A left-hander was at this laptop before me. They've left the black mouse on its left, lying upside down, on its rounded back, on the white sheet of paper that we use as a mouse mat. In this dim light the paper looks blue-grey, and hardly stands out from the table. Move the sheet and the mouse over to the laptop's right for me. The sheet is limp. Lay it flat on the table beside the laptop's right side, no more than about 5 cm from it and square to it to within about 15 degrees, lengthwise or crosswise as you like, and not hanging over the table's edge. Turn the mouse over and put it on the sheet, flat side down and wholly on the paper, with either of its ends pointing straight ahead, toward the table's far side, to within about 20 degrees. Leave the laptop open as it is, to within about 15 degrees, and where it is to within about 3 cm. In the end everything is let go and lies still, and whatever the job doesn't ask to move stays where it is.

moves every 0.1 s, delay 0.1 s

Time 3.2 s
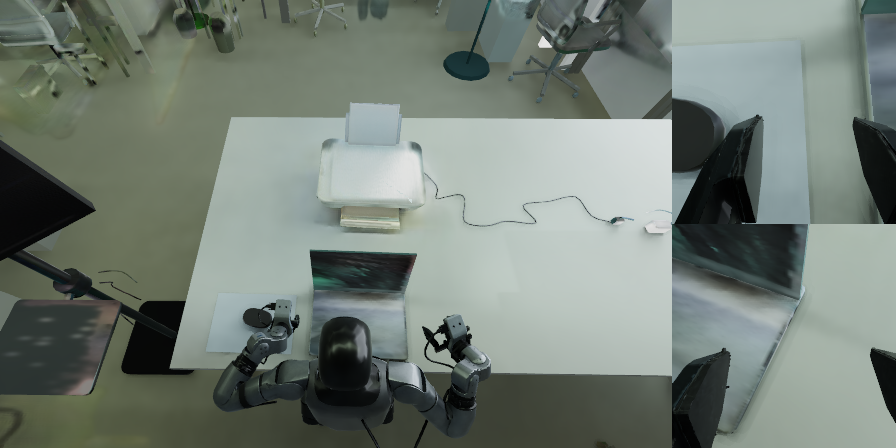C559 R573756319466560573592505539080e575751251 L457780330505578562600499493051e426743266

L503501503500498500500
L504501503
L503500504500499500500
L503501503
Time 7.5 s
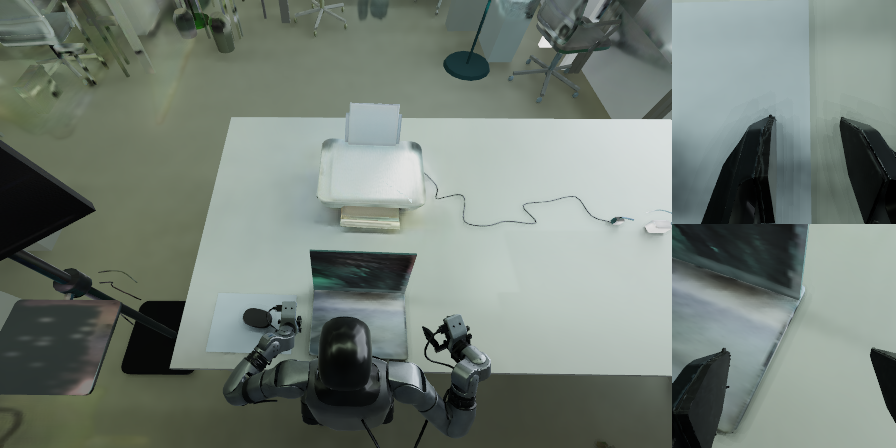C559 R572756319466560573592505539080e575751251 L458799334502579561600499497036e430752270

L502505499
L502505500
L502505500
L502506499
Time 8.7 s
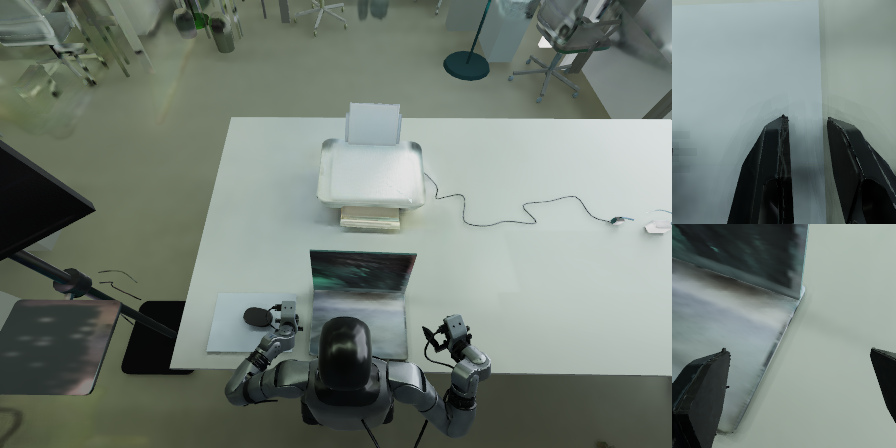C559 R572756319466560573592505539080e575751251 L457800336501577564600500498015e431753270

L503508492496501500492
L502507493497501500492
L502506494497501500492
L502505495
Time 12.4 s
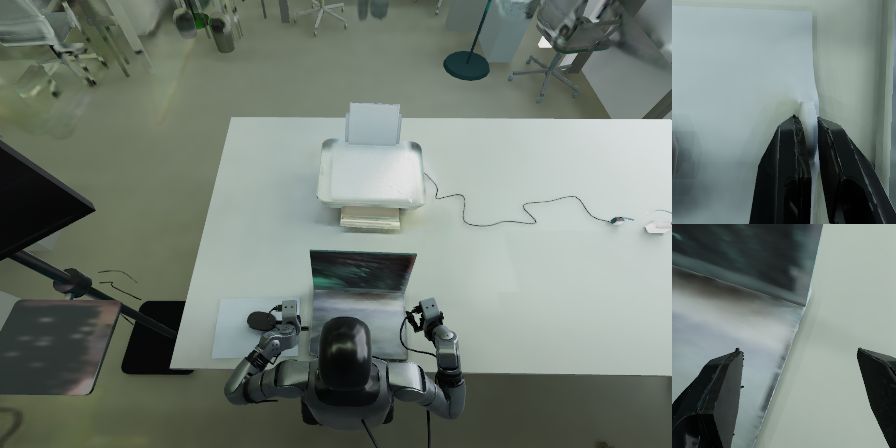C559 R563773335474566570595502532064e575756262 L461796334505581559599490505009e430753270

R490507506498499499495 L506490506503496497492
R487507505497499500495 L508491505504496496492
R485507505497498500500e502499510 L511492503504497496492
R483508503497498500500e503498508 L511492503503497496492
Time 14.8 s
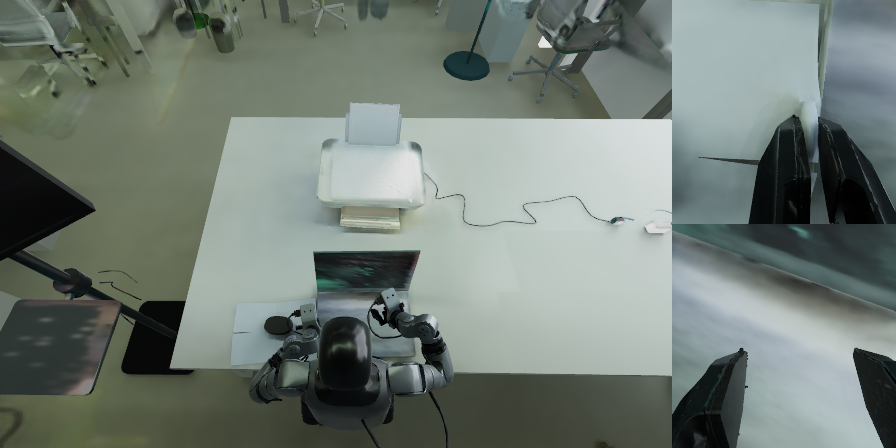C559 R533782338462576553589513544060e573758282 L477795331501580560598487515009e443767272

R489498499499497502495e508490505 L520491506504502492492
R489498500499498502495e510488505 L520491506504502493492
R487497500500497502500 L521491506504502492492
R486497500500497503500 L520491506504502492492
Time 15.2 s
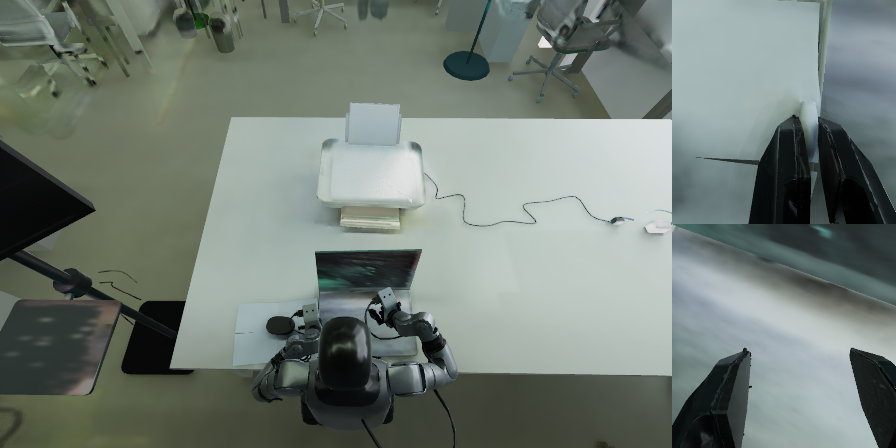C559 R530783338460577550587515546055e575756284 L480796331501580560598487515009e445768273

R490497500 L519491506505502492492
R490497500500498501500 L520491506505502492492
R490497500e502495507 L520490506504502492492
R491497500499498502500e503494506 L520490506504502492492
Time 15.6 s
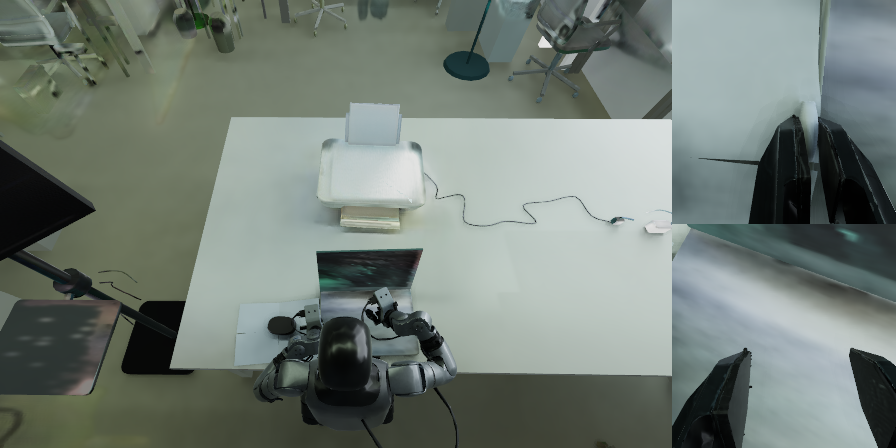C559 R528783338460577550587515547055e575756285 L481796331501580560598488515009e446769273

R492497500 L519490506504502492492
R491497500 L519490506504502492492
R493497501500498501500 L519490506504502492492
R492496501 L519490506504502492492
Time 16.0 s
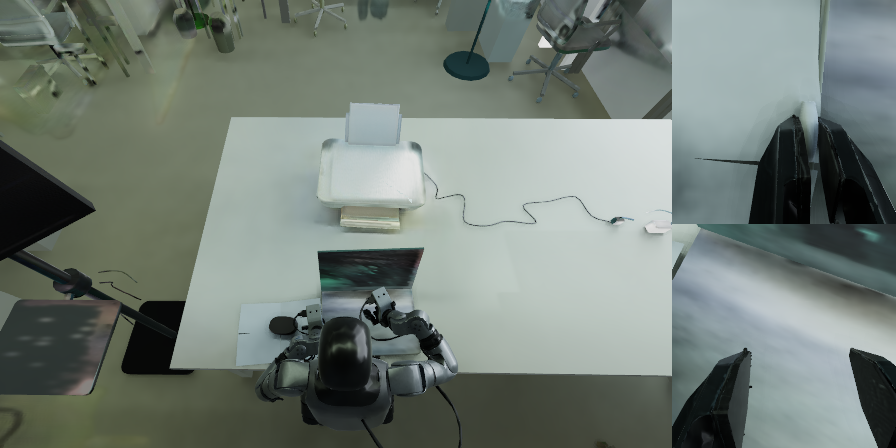C559 R526783337459577548587517547055e576755286 L482796331501580560598488515009e447769274

R494496501 L518490506504502492492
R495497500 L518491506504502492492
R496496501 L519491506504502492492
R496496501 L520491506504502492492e511505500
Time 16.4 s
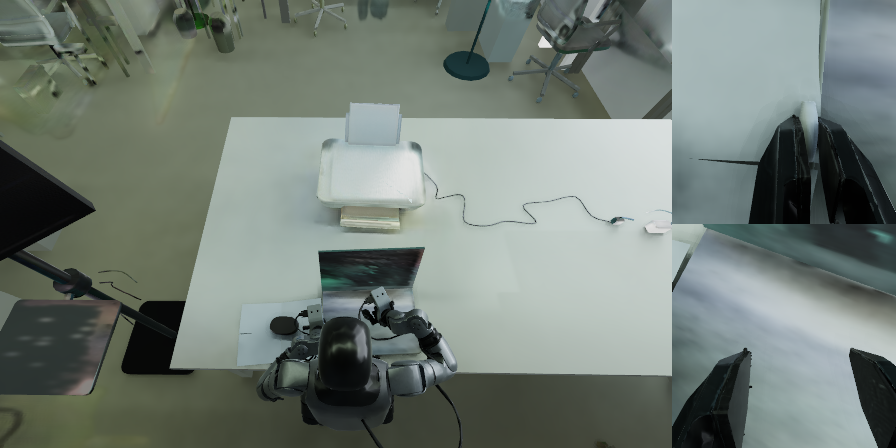C559 R525783337458578547586517548055e575755287 L483797331501580560598488515009e448770274

R496496501 L520491506504502492492e511505500
R496496501 L520492505504503492492
R497497501 L504496504503500498492
R498498500e503496501 L503496504503500498492
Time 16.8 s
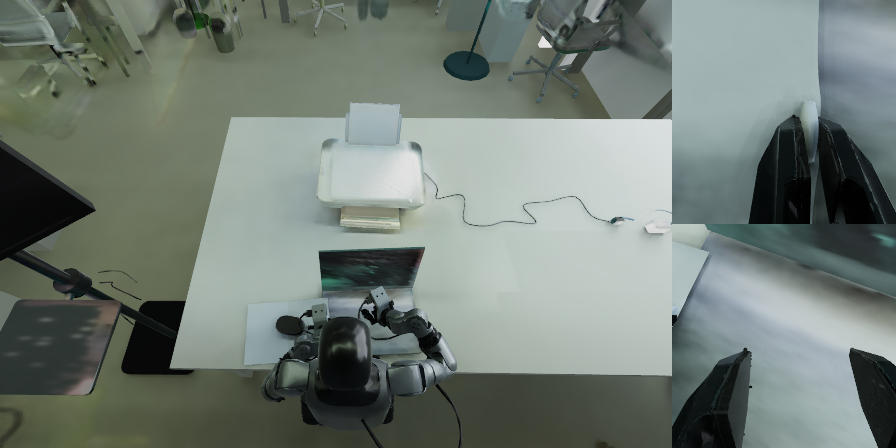C559 R524783338458577548586517548055e575755287 L488796331509579561597481512009e451771273

R499498500e503496500 L503495504502499498492
L503495503
L502495503
L502495503
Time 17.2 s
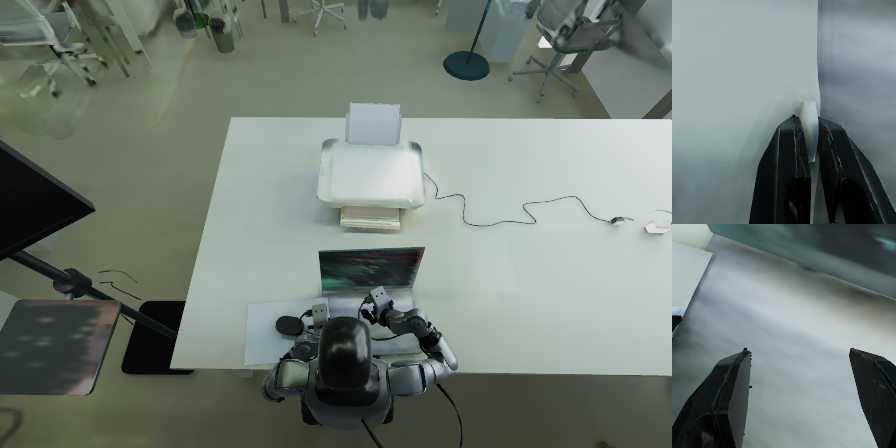C559 R524782338457577548586518548055e576754288 L489796331509579561597480511009e451771274

L502496503
L502496502
L502497501
L501498500
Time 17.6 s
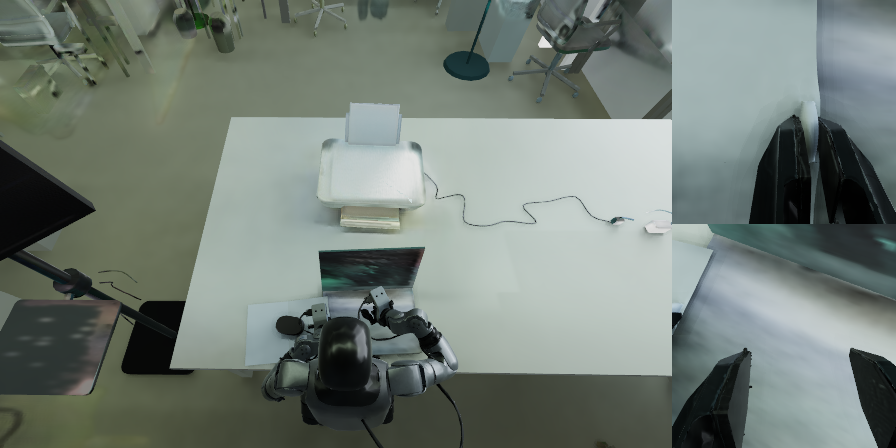C559 R524782338457577548586517549055e576754288 L489795332508578562597480512009e451771274

hold
hold
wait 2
R506501500500501501493
R511502501499502501493
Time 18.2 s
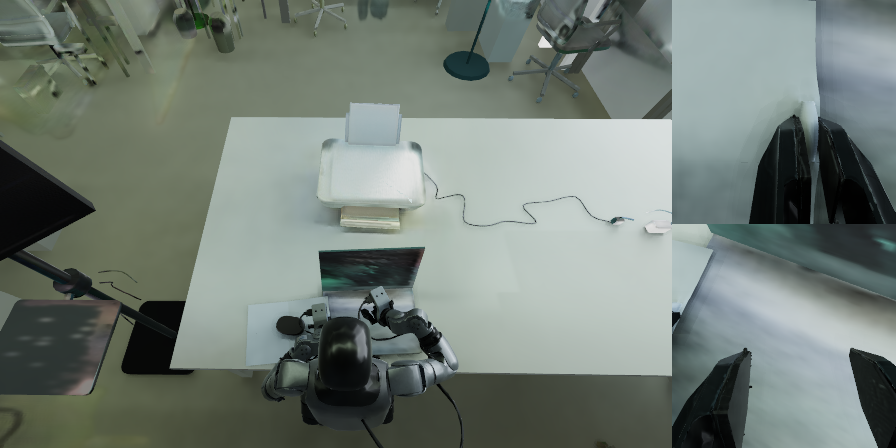C559 R524782337457577547585518549054e576754287 L489795332509578562597479512009e451771274

R517503503499504500500
R517503503499504499500
R519504503499504499488
R519504503499504500489
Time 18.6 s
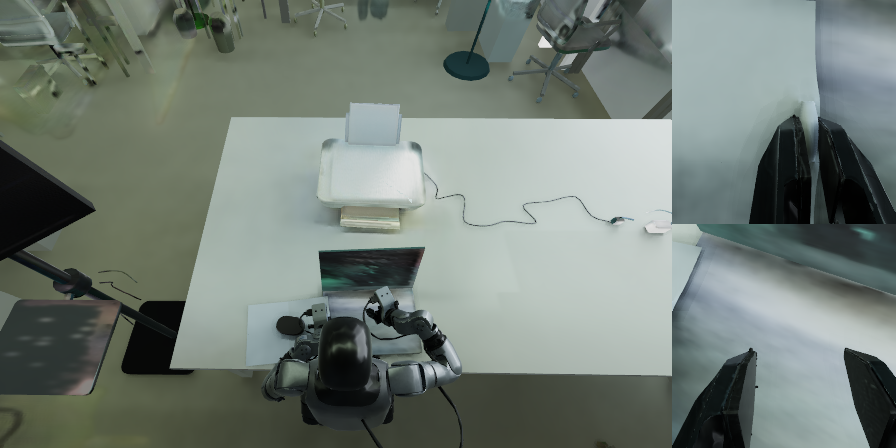C559 R529783338457577547586520546044e578752284 L489795332509578562597479512009e451771274

R520505503499504500494
R520504503498505500500
R521504503498505499500
R521504503498505500500
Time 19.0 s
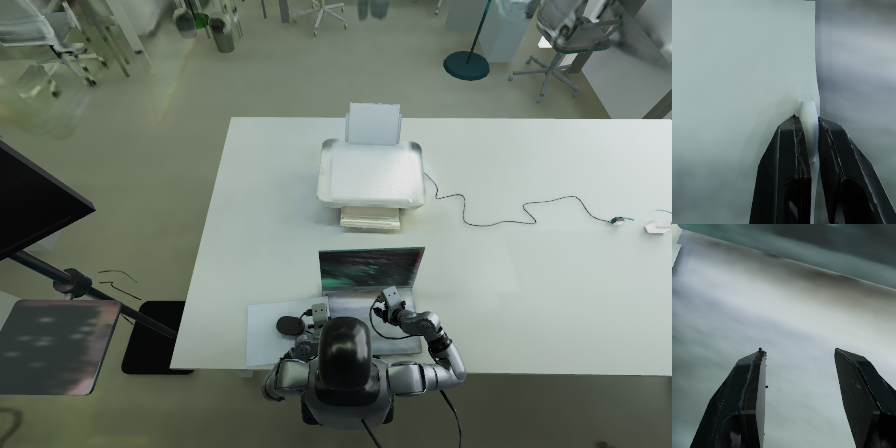C559 R535784338458577548588522542038e580751281 L489795332509578562597479512009e451771274

R517504502499504500500
R517503503499504499487
R518503503499504499487
R521504502499504499492
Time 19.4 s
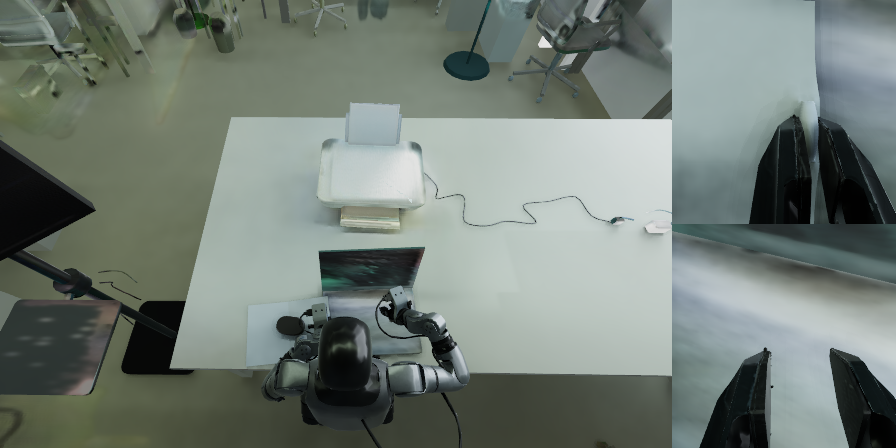C559 R540784339459578548589523539026e581750279 L489795332509578562597479512009e451771274

R521505502498505500500
R521504503499505500500
R521503503499505500500
R522503503499505499500
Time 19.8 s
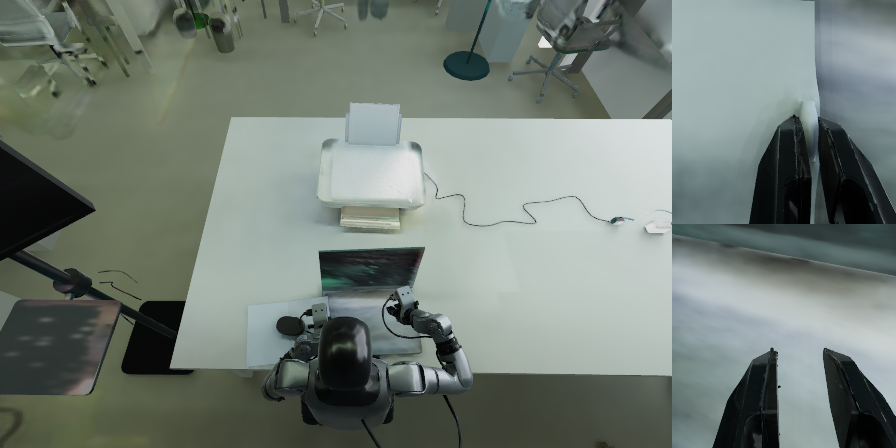C559 R545786339460578548590524535024e582749277 L489795332509578562597479512009e451771274

R518502503499504499500
R518503503499504499489
R519504502499504500489
R521505502499505499494
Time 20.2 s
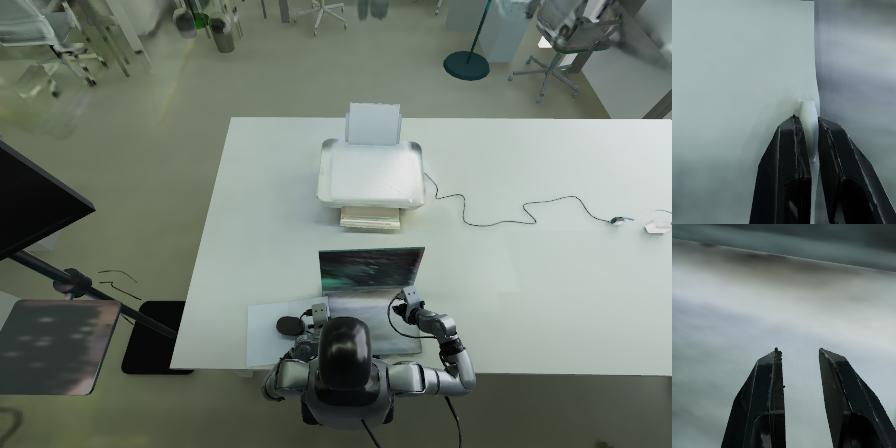C559 R550787339461579548591526532015e583747276 L489795332509578562597479512009e451771274

R522505502499505499500
R522505503498505499500
R523505503498505499500
R521504502499505500500
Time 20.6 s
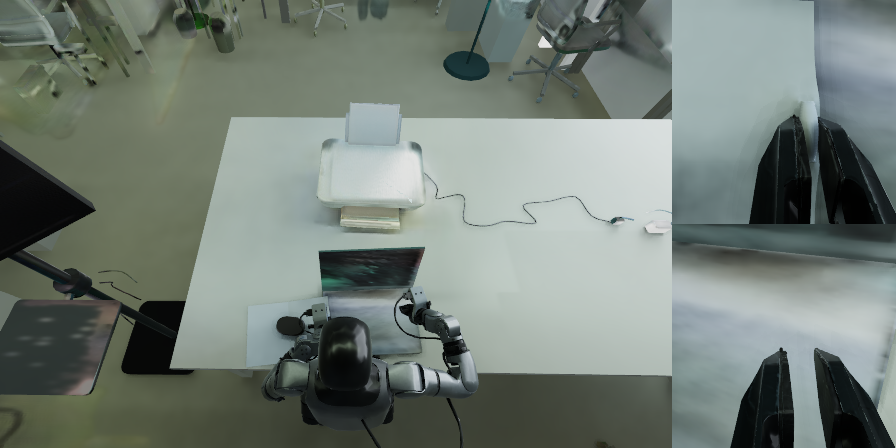C559 R555788339463579548592527528014e584745275 L489795332509578562597479512009e451771274

R520505501499505500494
R521506501499505500494
R522506502498505499500
R522507501498505499500
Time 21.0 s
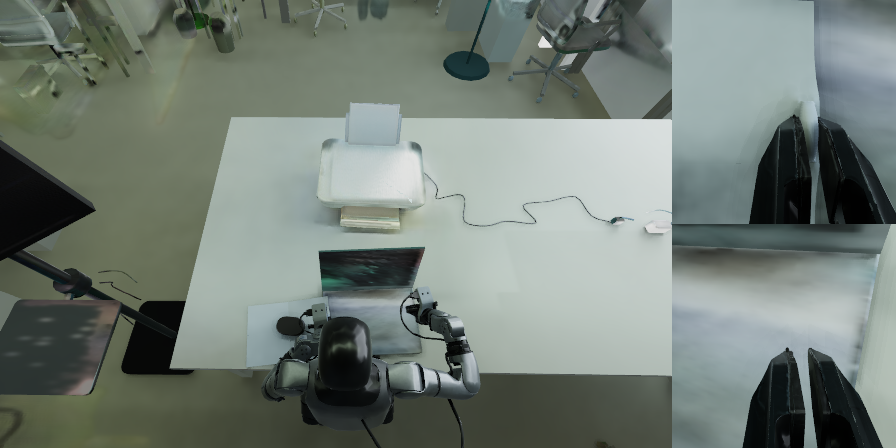C559 R561789340463579548593529524007e584744274 L489795332509578562597479512009e451771274

R522508500498504499500
R520507500498504499500
R520510499498504499500
R518512499497504500500
